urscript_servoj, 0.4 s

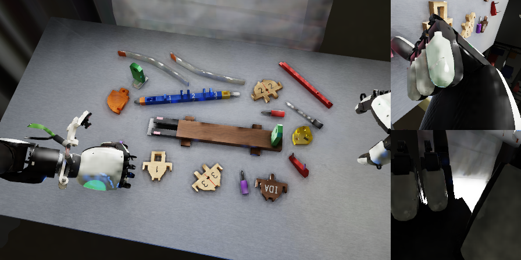R joints -39 -40 60 18 22 -70, 464 -305 139, 12 50 -86, -99 -4 -16, 89, tips 35 133 69, 38 18 82, 24 77 -1, 40 74 -13, 55 71 -26. L joints 78 -49 71 48 -70 74, 348 247 15, 15 0 -99, -3 -100 -1, 20, tips 21 -94 82, 22 -52 86, 15 -74 13, 32 -73 3, 49 -72 -7. Camera 152 16 750, 40 6 -92, 14 -99 0
servoj([-0.6773, -0.6971, 1.0471, 0.3170, 0.3762, -1.2211]) # right
rq_move(18) # right
set_thumb([0.035, 0.133, 0.069]) # right
set_index([0.038, 0.018, 0.082]) # right
set_middle([0.024, 0.077, -0.001]) # right
set_ring([0.040, 0.074, -0.013]) # right
set_little([0.055, 0.071, -0.026]) # right
servoj([1.3569, -0.8638, 1.2349, 0.8449, -1.2183, 1.2842]) # left
rq_move(201) # left
set_thumb([0.021, -0.094, 0.082]) # left
set_index([0.022, -0.052, 0.086]) # left
set_middle([0.015, -0.074, 0.013]) # left
set_ring([0.032, -0.073, 0.003]) # left
set_little([0.049, -0.072, -0.007]) # left

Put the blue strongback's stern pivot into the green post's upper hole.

servoj([-0.6861, -0.7333, 1.0898, 0.1114, 0.3999, -1.0591]) # right
rq_move(5) # right
set_thumb([0.036, 0.132, 0.069]) # right
set_index([0.038, 0.019, 0.082]) # right
servoj([1.3299, -0.7797, 1.1760, 0.8678, -1.2255, 1.2413]) # left
rq_move(161) # left
set_thumb([0.021, -0.096, 0.082]) # left
set_index([0.022, -0.050, 0.087]) # left
